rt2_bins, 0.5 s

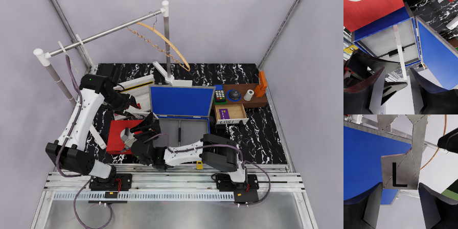R 233 97 211, 99 11 -5, 1 36 93, 57. L 253 183 246, 19 -21 -96, 92 -30 25, 37. Camera -171 12 947, 50 0 -86, 0 -100 0

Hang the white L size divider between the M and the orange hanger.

0 128 128 123 121 129 129 127 130 120 121 123 151 141 144
